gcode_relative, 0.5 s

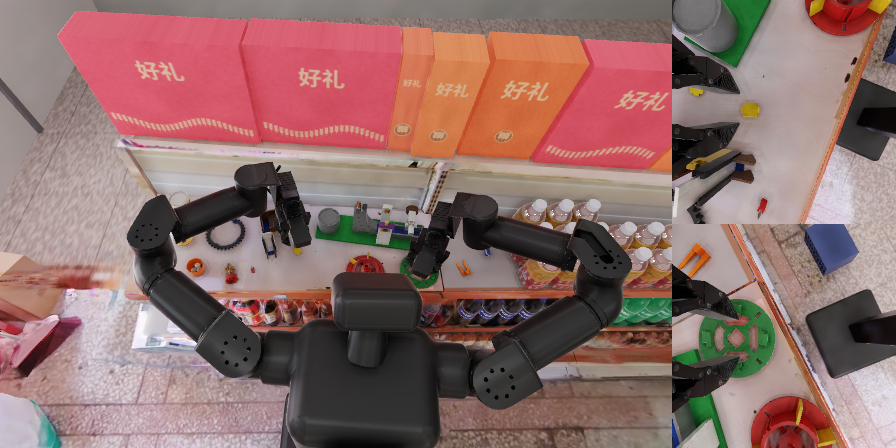R 358 -181 31, -1 1 -100, 37 93 0, 48. L 412 207 45, 0 0 -100, -40 92 0, 38. Camera -167 46 1088, 53 3 -85, 8 -100 1

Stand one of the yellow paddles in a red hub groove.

T1 G91 G1 X0.0 Y0.0 Z0.0 A0.0 B0.0 C0.0 S48.8
T2 G91 G1 X0.2 Y0.3 Z-9.6 A0.0 B0.0 C0.0 S38.2
